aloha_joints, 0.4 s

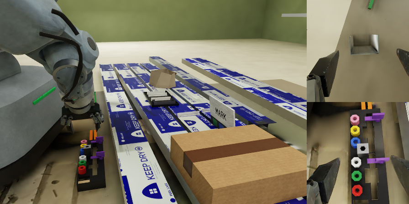R joints -28 28 -61 107 9 -9 -33, 185 -108 138, -13 54 -83, 97 23 0, 64. L joints 83 1 76 -91 -139 -43 29, -153 605 166, 21 15 -97, 56 -83 0, 71. Camera 379 -722 448, 1 94 -34, 100 -1 0
[1.447, 0.020, 1.334, -1.582, -2.430, -0.757, 0.506, 0.70, -0.497, 0.485, -1.060, 1.872, 0.157, -0.155, -0.575, 0.63]

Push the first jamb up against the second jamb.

[1.428, 0.046, 1.303, -1.659, -2.335, -0.765, 0.394, 0.71, -0.497, 0.485, -1.060, 1.872, 0.157, -0.155, -0.575, 0.62]
